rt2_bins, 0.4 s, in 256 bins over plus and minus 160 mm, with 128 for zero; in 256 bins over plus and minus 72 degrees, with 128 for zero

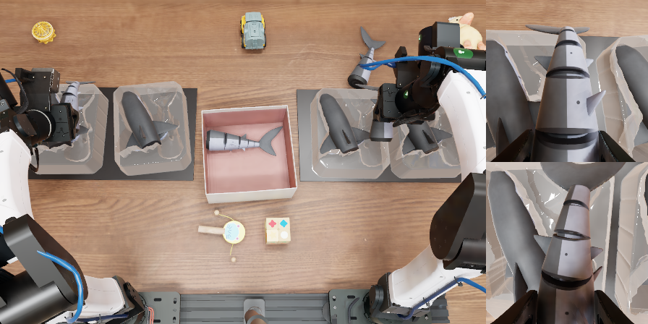R 377 -270 142, 14 13 -98, -2 -99 -14, 37. L 373 382 146, 55 -8 -83, -3 -100 8, 42. Camera 28 38 907, 31 -2 -95, -1 -100 1

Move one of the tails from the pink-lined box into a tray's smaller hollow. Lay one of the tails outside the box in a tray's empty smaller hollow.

0 111 128 96 129 136 128 255 111 129 95 128 137 128 255
